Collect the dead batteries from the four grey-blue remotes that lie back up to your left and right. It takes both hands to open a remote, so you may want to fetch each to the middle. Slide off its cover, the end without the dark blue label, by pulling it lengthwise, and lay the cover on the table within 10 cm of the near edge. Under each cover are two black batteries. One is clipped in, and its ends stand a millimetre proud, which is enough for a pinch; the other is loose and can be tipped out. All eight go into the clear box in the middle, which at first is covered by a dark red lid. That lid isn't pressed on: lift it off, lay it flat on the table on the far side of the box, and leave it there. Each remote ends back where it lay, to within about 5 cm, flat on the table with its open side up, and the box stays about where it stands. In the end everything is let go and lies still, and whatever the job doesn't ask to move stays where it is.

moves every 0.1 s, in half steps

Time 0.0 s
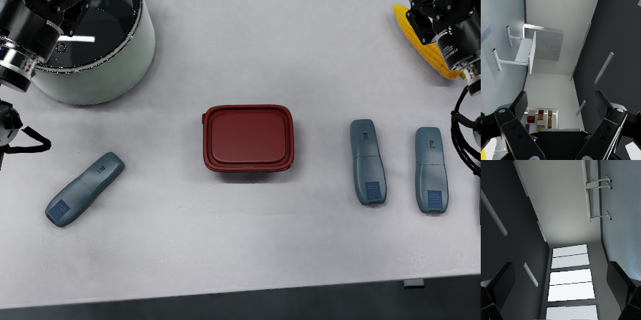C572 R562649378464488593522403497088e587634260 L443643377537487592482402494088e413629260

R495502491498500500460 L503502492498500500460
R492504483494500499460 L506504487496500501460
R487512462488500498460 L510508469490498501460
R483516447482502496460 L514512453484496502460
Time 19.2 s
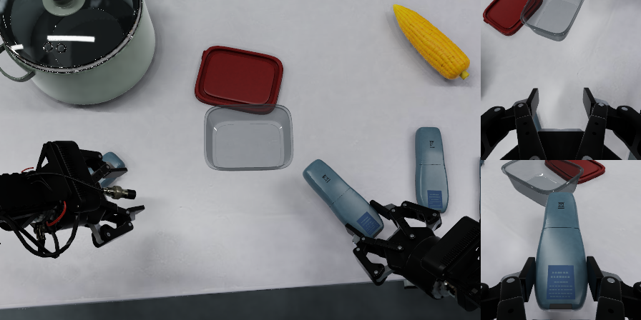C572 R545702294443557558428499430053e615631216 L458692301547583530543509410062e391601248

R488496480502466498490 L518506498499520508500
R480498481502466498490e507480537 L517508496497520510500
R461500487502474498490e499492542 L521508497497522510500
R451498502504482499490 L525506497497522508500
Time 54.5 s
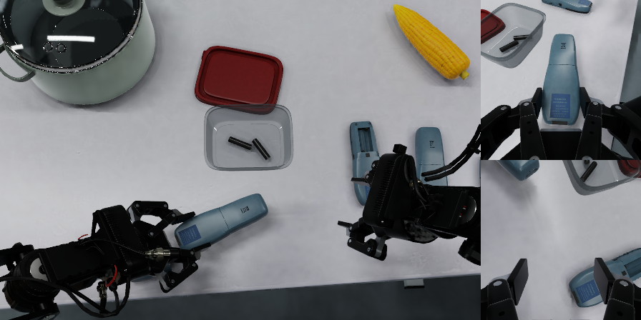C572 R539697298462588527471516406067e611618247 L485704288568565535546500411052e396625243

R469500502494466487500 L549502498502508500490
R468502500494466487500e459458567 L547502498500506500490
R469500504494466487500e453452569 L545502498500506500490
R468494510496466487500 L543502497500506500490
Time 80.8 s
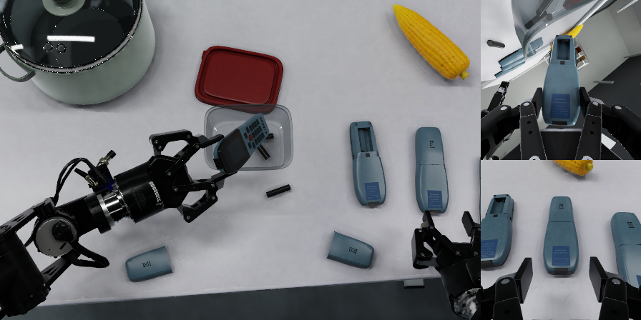C572 R579703296502557582400500502059e618626215 L495687316587511548463450579052e410642244

Re497510479 L507498509475484477490
Re495512475 L509498509476486479490
R499508490 L509498507480488481490
L509498505488492486490
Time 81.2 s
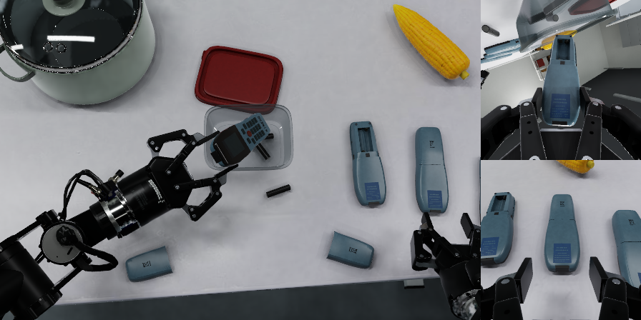C572 R579703295502557582400500502059e617627213 L494687317583508555450468581052e411644242

R502498502 L510498503491496491490
Re495510479 L510494503497498496490
Re494510481 L510496501
R499506494 L510494499
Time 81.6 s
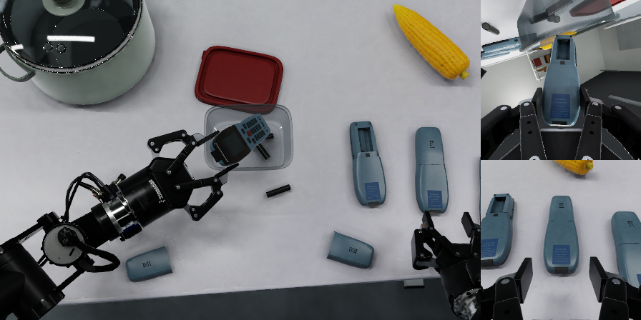C572 R579703295502557582400500502059e617628211 L494687317583508556448471581052e412645242

L510494501
R501498504 L510494501
R502498502 L506496501
L504498501
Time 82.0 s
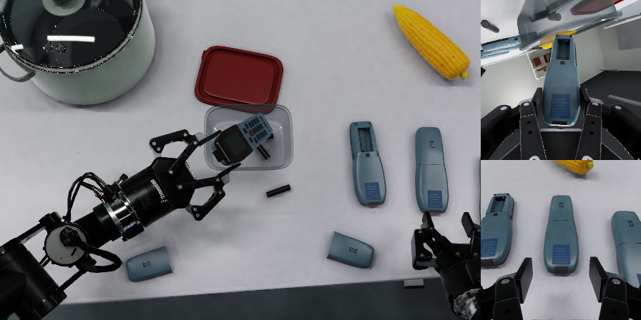C572 R579703295502557582400500503059e617628211 L495687318583507556448472581052e412645242

hold
hold
hold
hold
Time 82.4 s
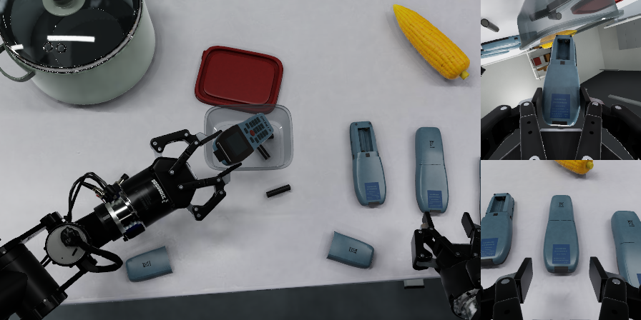C572 R579703295502557582400500502059e617628211 L496687318583507556448472581052e412645242

R500498502500500500517 L498498500504502502490
R500498502500500500517 L494498497509504505490
R500500500500500500510 L487494494519510512490
Re493510479 L481496492524514521490
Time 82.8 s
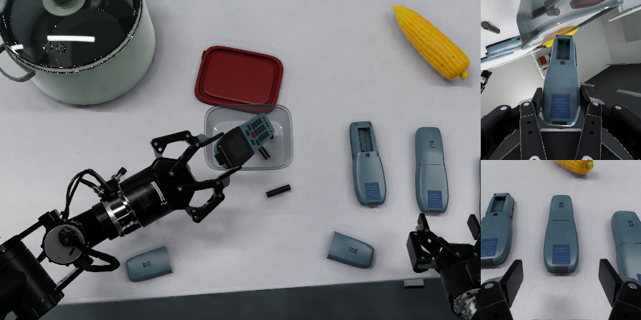C572 R579703296502557582400500502075e616629210 L495686316585507552454462580052e412644242

Re491514475 L474496495527512524490
R499506492 L475492493529514522490
L475494491529514522490
R501496504 L473496492529514524490
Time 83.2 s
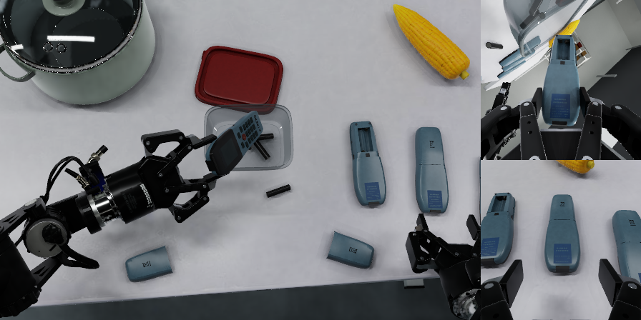C572 R579703295502557582400500502075e616630208 L492685314589511545470439574052e408641243

Re489514474 L475494493527514524490
Re488516470 L474490495527514524490
R497508492 L475490493529514522490
L473492492529514522490
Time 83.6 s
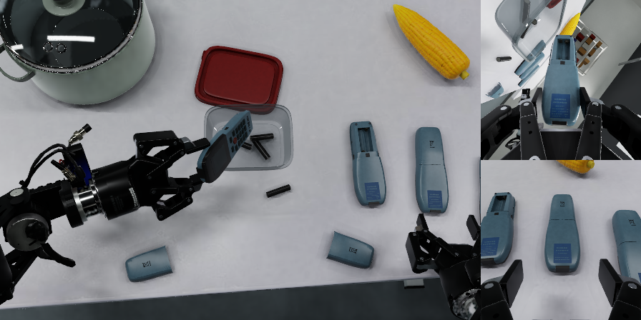C572 R579703295502557582400500502075e614631205 L488684312591517538489422561052e404637244

R502498502 L467494492527514524490
R504498502e485514474 L459494493527512526490
Re484516470 L451496492527512526490
R499506492 L447500491527512526490
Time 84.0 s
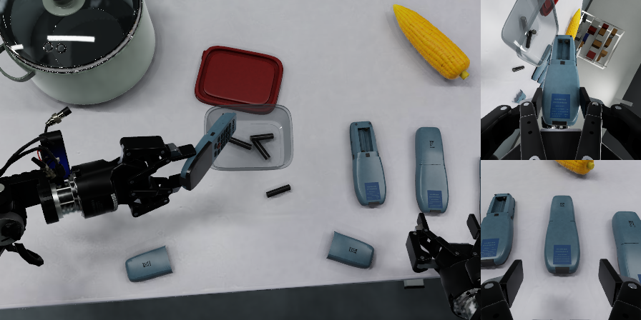C572 R579703295502557582400500502075e613633202 L481683310591526533509411545052e400632242

L445500491525512525490
R504498502 L445500489525514527490
R502498502e485514476 L445498489527514528490
Re481516473 L445498491527512526490
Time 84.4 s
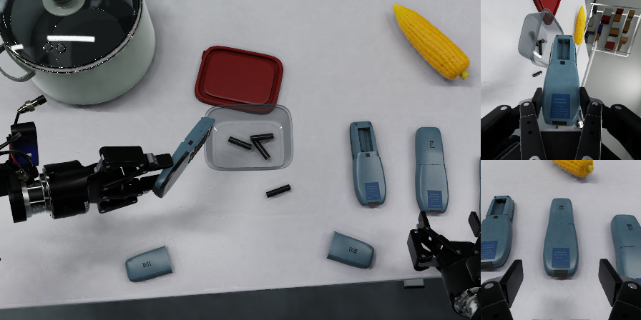C572 R579703296502557582400500502075e612634200 L472683307589536529529408526052e395626240

R499504494 L445500491525512525490e475454493
L445502489525512527490e475452493
L445500489526512530490
Re486512482 L445500487527512528490
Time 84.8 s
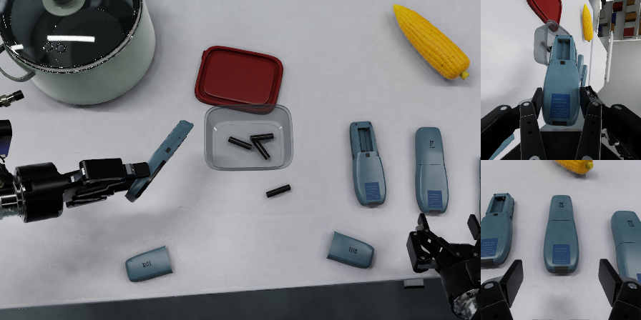C572 R580703296502557582400500502075e611635199 L462683305584546529547412504052e390619238

Re484514480 L445504487525512525490
R499504496 L445510489525512525490
L447520491525512525490
L449526491525512525490
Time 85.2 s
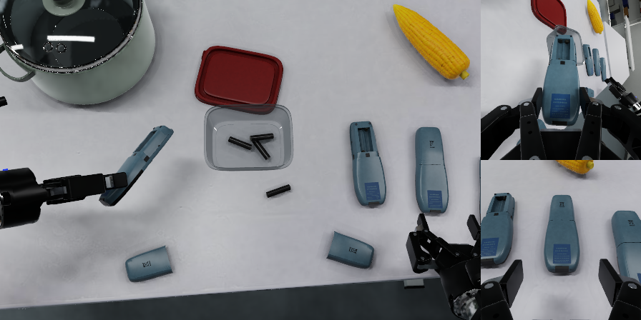C572 R579703295502557582400500502075e609636197 L453686303578555531561423483052e388614235

L451530492525512525490
Re488510486 L450530494525512525490
Re488510486 L450530494525510525490
R498504498 L448532493527510526490
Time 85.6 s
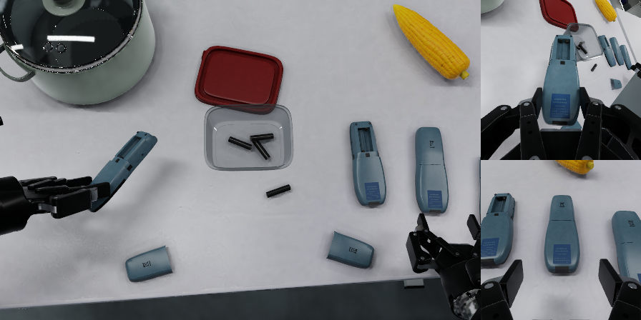C572 R579703295502557582400500502075e608637195 L445691303571561536571440462052e387613233

L449532489525512525490
L451532490525512525490
L448530493525510525490
L451530492523510525490
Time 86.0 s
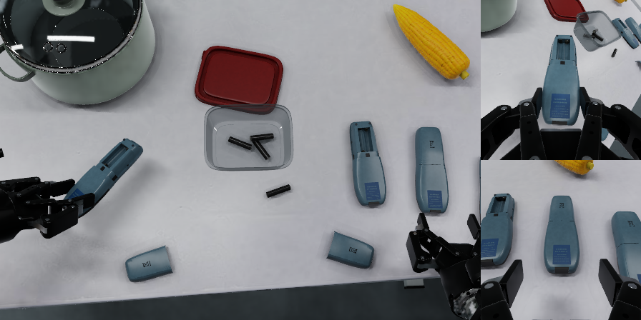C572 R579703296502557582400500502075e608638195 L437697302564564542575462446052e386612231

R501508510 L453528492523510523490
R501516522 L455528492522508521490
R500518530e484526516 L461530493518506520490
R498520530e484526518 L469532494518504518490
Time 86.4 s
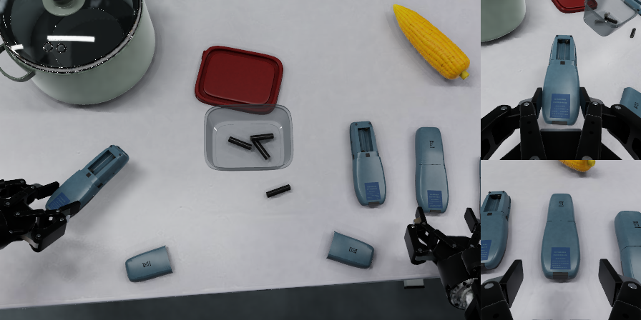C572 R580707299502558582400500502075e606641198 L430702302557566550575482437052e386613229

R498518528 L478532495516504514490
R498516528 L487534494513502512490
R497514526 L490530497509500509490
R497512522 L495528495507500507490
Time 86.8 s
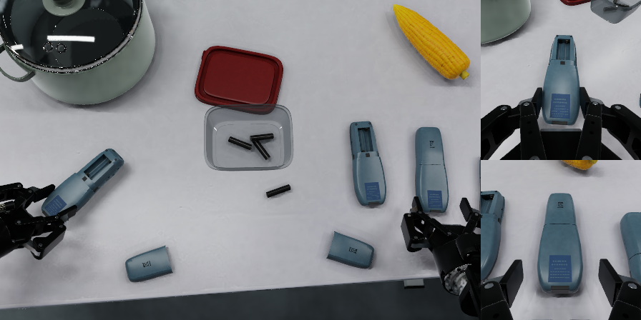C572 R580710304502557582400500503075e604644201 L427707302552565555575495435052e387616229

R498506514 L497518496
R498506512 L499516494
R498508512 L496516498502502502490
R497506510 L499516496
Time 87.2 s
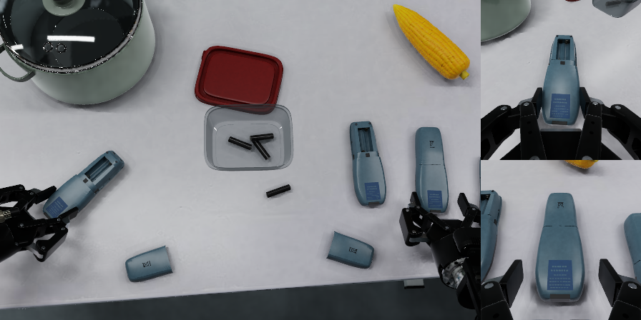C572 R580712306502557582400500503075e603646203 L426710301552564556575497434052e387619229

R497504510 L499514496502500502490
R499506510 L499514496
R499504510 L499514496
R497504508e504498515 L498512498502500502490
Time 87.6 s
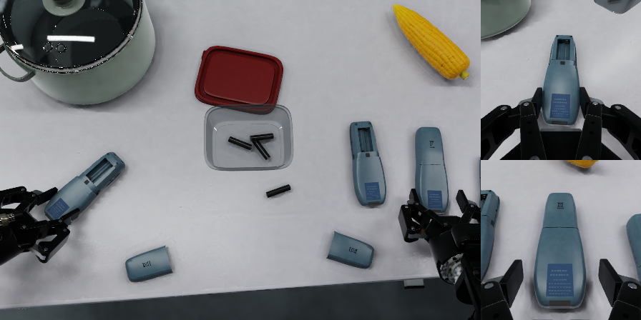C572 R580713308502557582400500503075e602646205 L426712302551564557575499434052e388620229

R497504508e506498515 L498510498
R505500509 L499510496
R503498506 L499506496
L499504496
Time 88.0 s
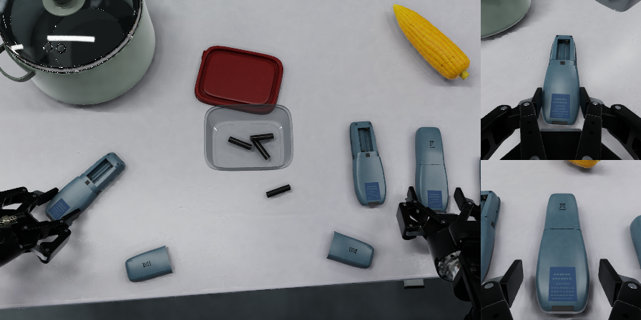C572 R579713309502557582400500502075e603646206 L426713302551564558575499434052e388621229

L499504496
L499504496
L501504496
L501502496
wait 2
R502500498500502500490 L498502498500500502517
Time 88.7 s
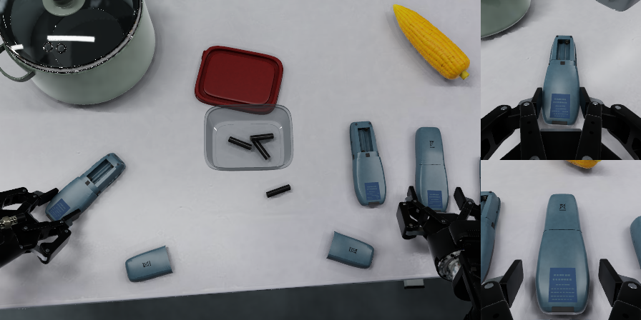C572 R580713309502557582400500503074e603646206 L426713301551564558575500434052e388621229

R502500498500502500490 L498502498500500502517
R499490496500500500494 L497494496500500500514
R497482494 L494484499
R500462484 L486466496
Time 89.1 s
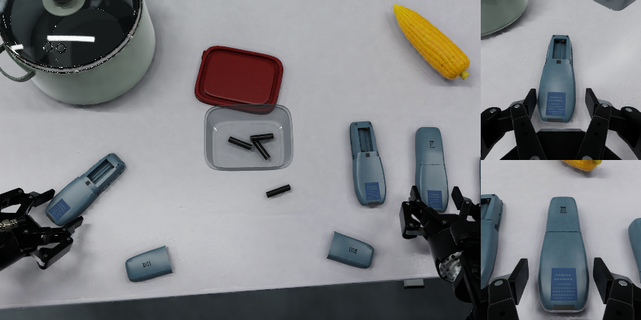C572 R579711308502557582400500503066e604645205 L427712300552564557575499434067e388619228

R501446476 L485452494
R489448478494494497500 L495444495499498504500
R478460481489488495500 L508440497
R465470491483482494500 L524446505499500504500
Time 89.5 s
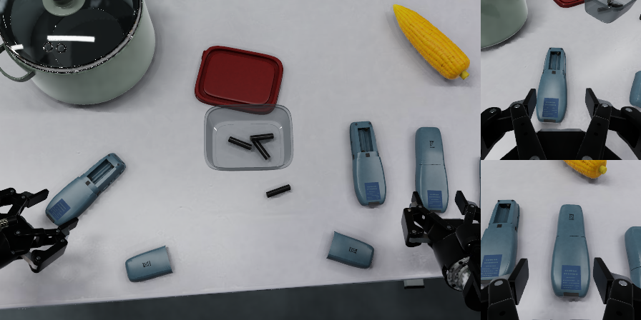C572 R575703303499563577400502497066e608640204 L429703298550566556575498434067e385611226

R458480499479478491500 L531458512
R453482506481474492500e498508534 L536464515502498502500
R449484506481474492500e491516537 L537466513500498502500
R443486505481476493500 L535470512
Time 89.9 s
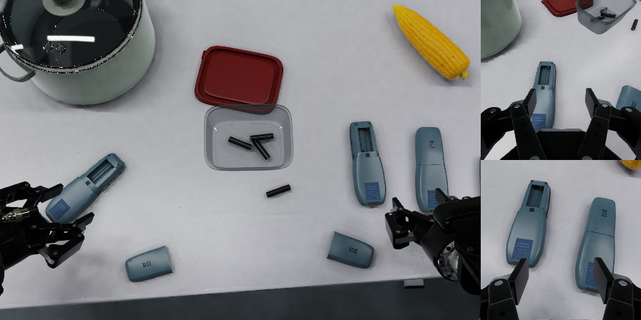C572 R566701302491576564403506478066e609641212 L437697299549567555576498435067e384608226

R440484509481474493500 L532474516501500504500
R442484511481474493500 L530478514
R444484511481476493500 L534476514500498502500
R442484511481476493500 L533478512
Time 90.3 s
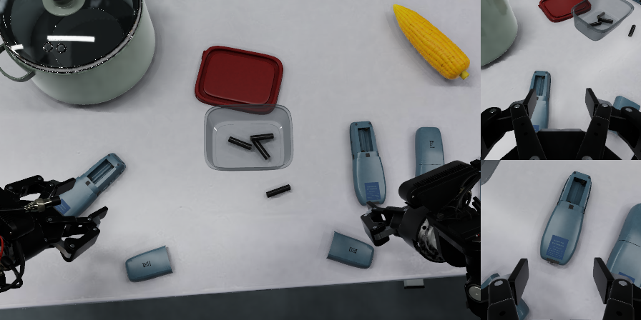C572 R555700301485587547409506459066e606642226 L442694300547570555576499436067e384607227

R440484511481474493500e496462606 L535478512
R442484513481478492500e497440617 L531484512
R456480527485482488500 L531484512500500500500
R450484530489492491500 L527484510
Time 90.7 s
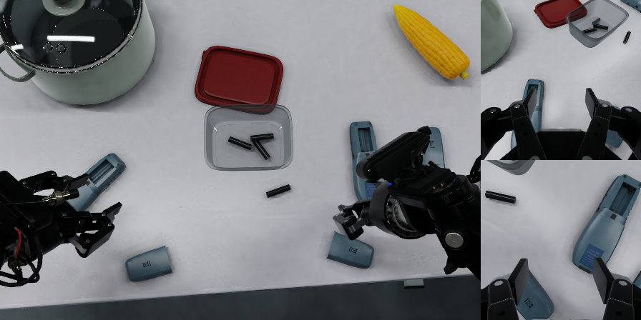C572 R542700300482594528417500445066e603632246 L448692301546570554577499436067e385608229

R441496523491500495500e460352638 L525482511
R461492539495510489500e442368620 L521486509502500502500
R461488551501512490500e426406591 L519488508
R445492539502508496500 L517488508
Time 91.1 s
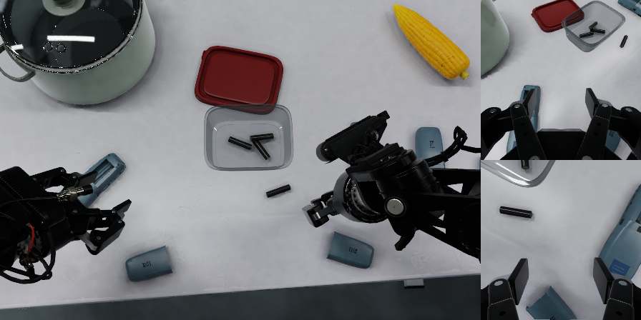C572 R534702303488597523413500451066e593612266 L451690302545571554577500436067e385609230

R443502523498508498500 L513490508
R448510513496510498500e428474539 L511490507
R450508514498508498500 L509492507
R454510512498508500500 L509492507
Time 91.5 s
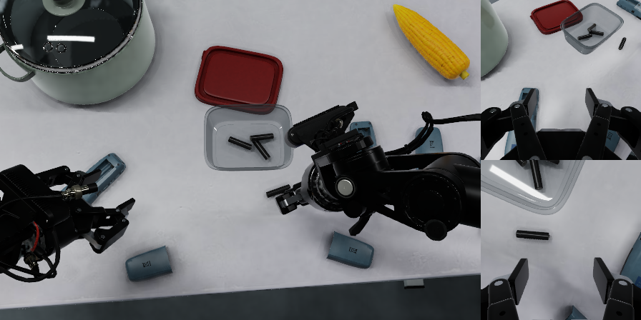C572 R525704306491597521409500458066e580608273 L453689302545571554577500436067e385609231

R459516509496508499500 L509492507
R465518506498506498500e444494515 L507492507
R467520504498506498500e446492513 L503494506
R469516506 L503494506
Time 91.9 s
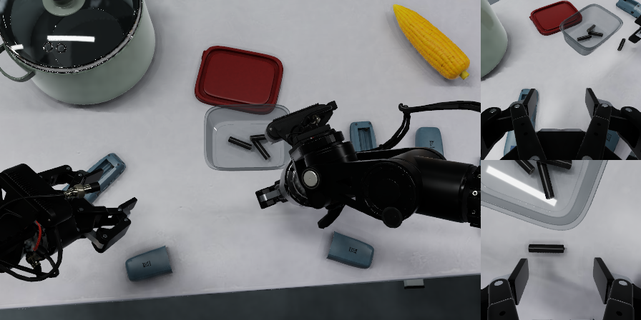C572 R519708307493598519407500463066e570608276 L453689302546571554577500436067e385610231

R473516507498504500500 L503494506
R480520501e461498505 L501496504
R484522498e461492505
R488508502
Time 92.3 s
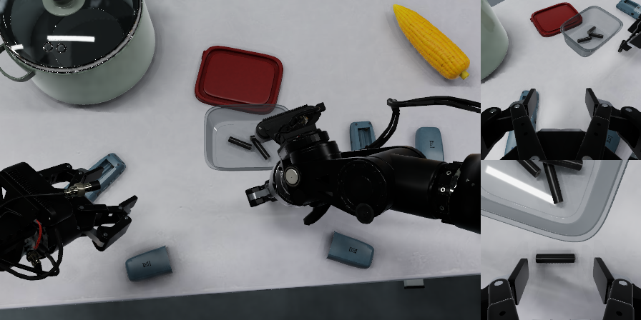C572 R516712308493598518406500465066e564608277 L454688303546570554577500436067e385610231

R492508503
R494512501
R496512498e478492501
R494510497e476490501
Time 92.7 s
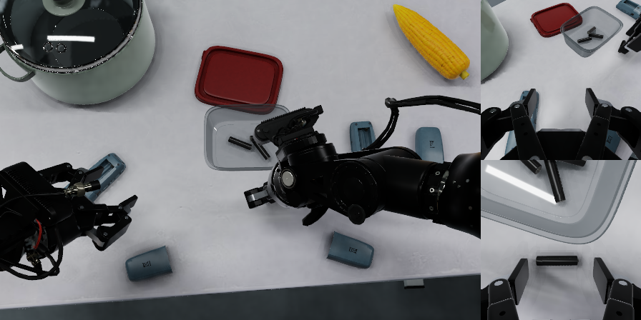C572 R515714308493598517406500466066e562608277 L454688303546570555577500436067e385610231

R491506505
R494508501
R496508498
R496508498
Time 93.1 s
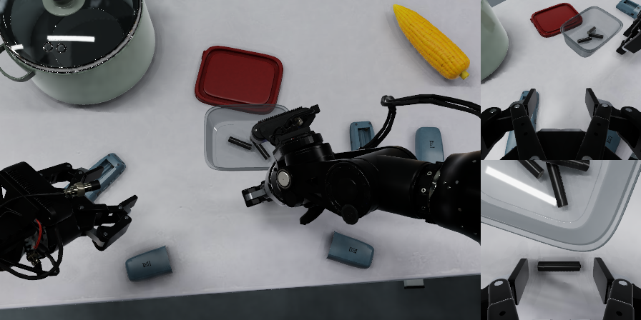C572 R515715308493598518406500465066e560608277 L454688303546570555577500436067e385610231

R496508498
R498506498e486496500
Re488494500
R496498501
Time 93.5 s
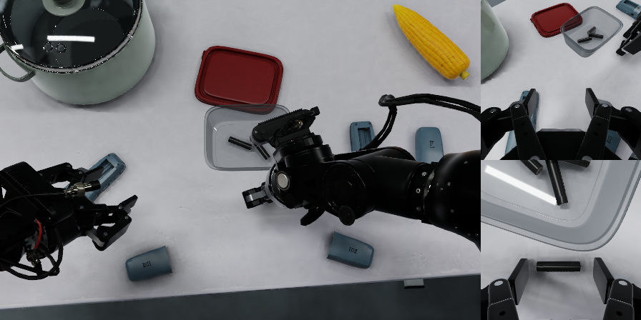C572 R515716308493598518406500465066e558608277 L454688303546570555577500436067e385610231

R496498501
R496500499
hold
hold
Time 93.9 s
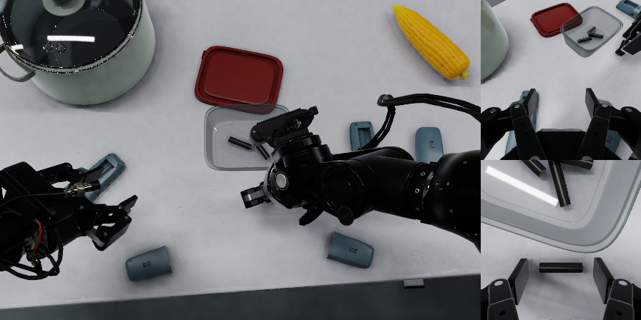C572 R514716308493598518406500465066e558608277 L454688303546570555577500436067e385610231

hold
hold
R500500500500502500468
R500500500500502500468
R498500500500500500479
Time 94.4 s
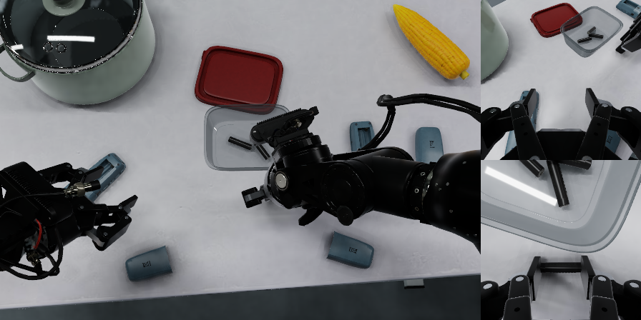C572 R514716308493598518406500466042e558608277 L454688303546570555577500436067e385610231

R498500500500500500492
R500500500500500500492
R500500500500500500492
R500486498
R500472498
R502444502
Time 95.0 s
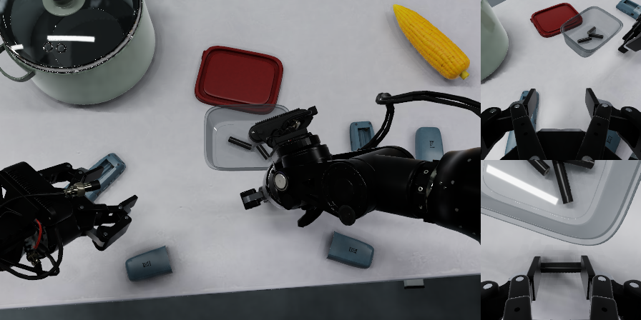C572 R514712307493598517406500465042e559605277 L454688303546570555577500436067e385610231

R503424504
R492428529506500501490
R483440550512500504490e480450497
R474464563513500506490e468472498
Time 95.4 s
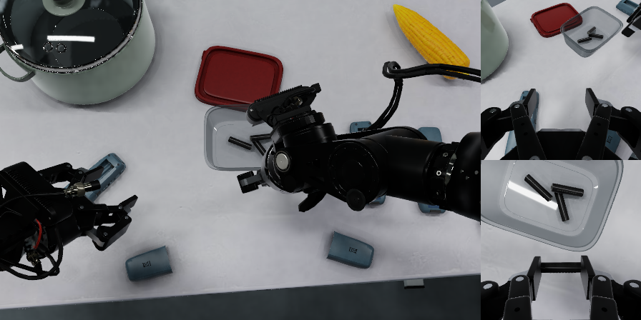C572 R512700313492597521406499465042e558596277 L454688303546570555577500436067e385610231

R467478570516498504490
R470490563514498504490
R476516547512498504490
R486534534508500503490
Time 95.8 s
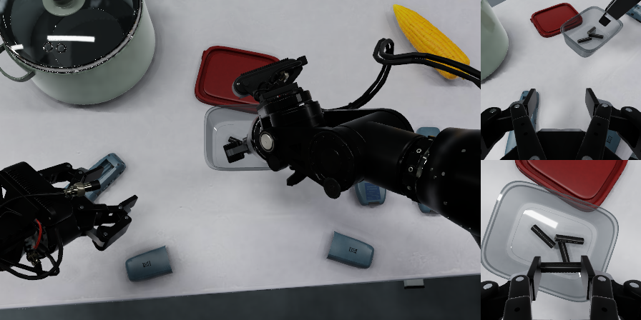C572 R506700325489595531407500464042e553599277 L454688303546570555577500436067e385610231

R489538523506500503490
R495522511
R495520505
R497520508502500500490
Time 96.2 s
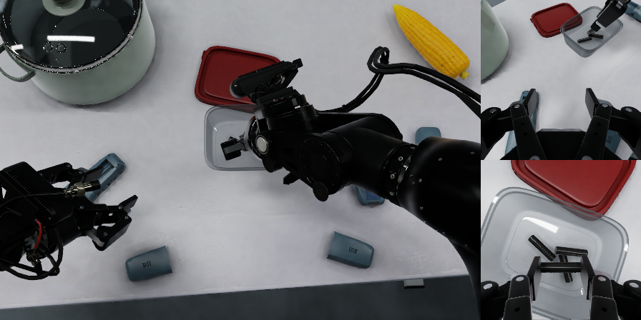C572 R505705328488594533407500464042e551604277 L454688303546570555577500436067e385610231

R499522506e504530499
R499520504502500502490e508530499
R503518504
R503514506
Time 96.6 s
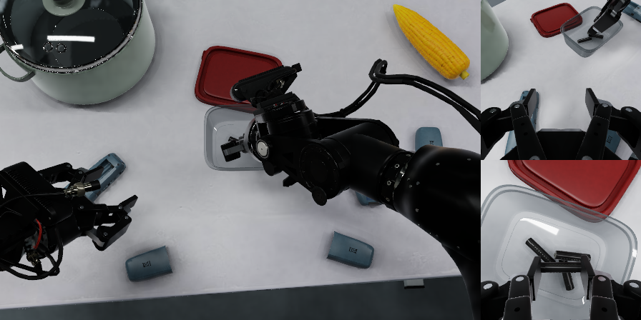C572 R505708329487593534407500464042e551609276 L454688303546570555577500436067e385610231

R501514506502500500490
R500518502
R500510502
R502506498
